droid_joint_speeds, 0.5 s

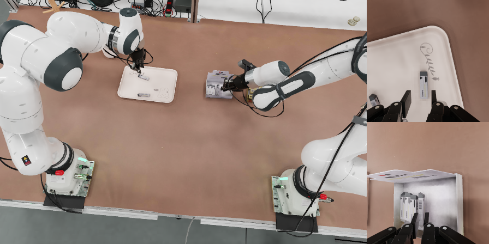R joints -25 39 46 -141 -27 190 40, 466 -186 48, 19 53 -83, 1 -85 -53, 13. L joints -53 26 27 -118 -16 138 -89, 525 269 84, 0 0 -100, 96 -27 0, 34. Camera -210 -8 1085, 41 2 -91, 9 -100 2

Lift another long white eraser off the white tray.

[0.60, -0.24, -0.30, 0.32, -0.05, -0.70, 0.34, 1.00, 0.00, 0.00, 0.00, 0.00, 0.00, 0.00, 0.00, 0.61]
